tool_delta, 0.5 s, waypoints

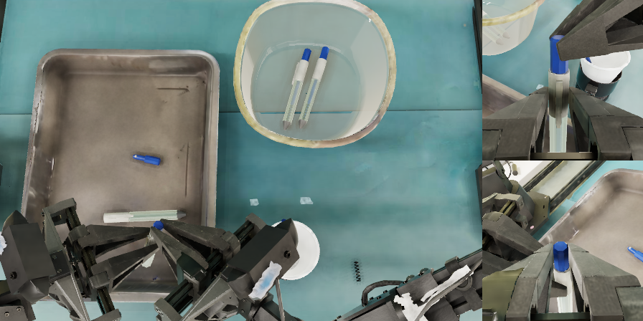R -89 596 79, -76 25 61, 65 36 67, 11. L -109 635 71, 85 34 40, 45 -10 -89, 14. Camera 812, 0 97 26, 100 0 0

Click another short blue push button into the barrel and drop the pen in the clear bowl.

R500500499500500500489 L500500500500500500517
